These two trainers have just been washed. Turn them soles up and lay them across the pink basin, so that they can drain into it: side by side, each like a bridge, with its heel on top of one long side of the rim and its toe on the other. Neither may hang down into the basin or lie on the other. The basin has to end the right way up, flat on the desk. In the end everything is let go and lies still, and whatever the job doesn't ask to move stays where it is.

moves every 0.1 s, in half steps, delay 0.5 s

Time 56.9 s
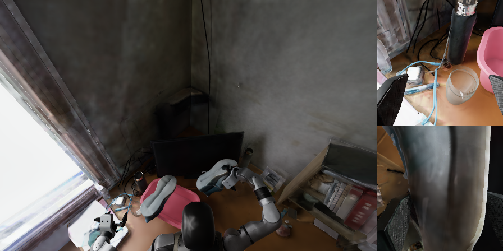C546 R550712365466578553433440545066e580677299 L410724316503541591600498497082e440725252

R471474501509492509490
R473476500509492509490
R477476502509494509490
R478478501506494508490
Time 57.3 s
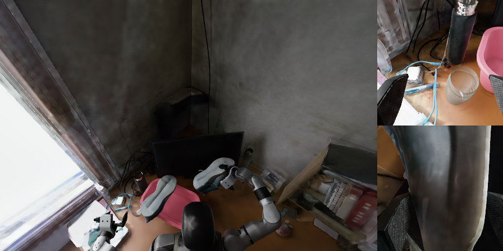C546 R546710366460574554434436540066e580677299 L410724316503541591600498497082e440725252

R486480501505496506490
R486480501505496506490
R486482501505496506490
R486482501505498506490
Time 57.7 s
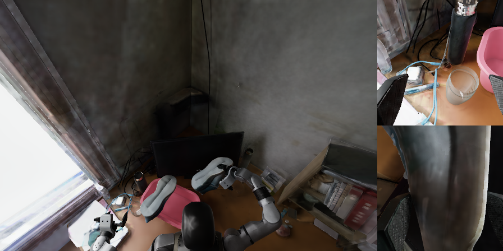C546 R544709366457572555435433536066e580677299 L410724316503541591600498497082e440725252

R488486501
R493492500
R497496500
hold
